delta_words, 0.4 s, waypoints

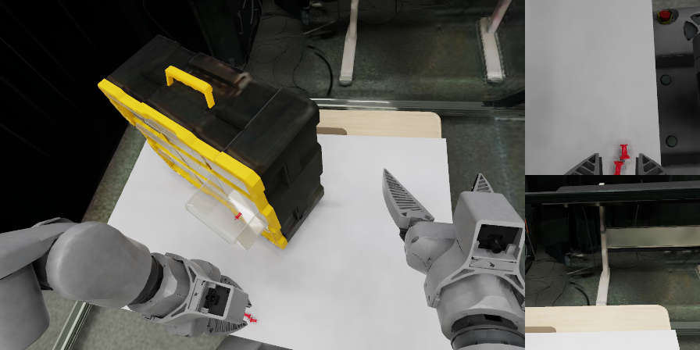R 173 448 229, 15 43 89, 98 2 -17, 119. L -155 571 60, 24 97 -6, -24 0 -97, 22. Base. Camera 640, -17 85 51, 98 20 0

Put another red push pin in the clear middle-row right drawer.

R right 0 L right 3 down 35 near 4 cw 5 tipleft 2 open 1 B500500500
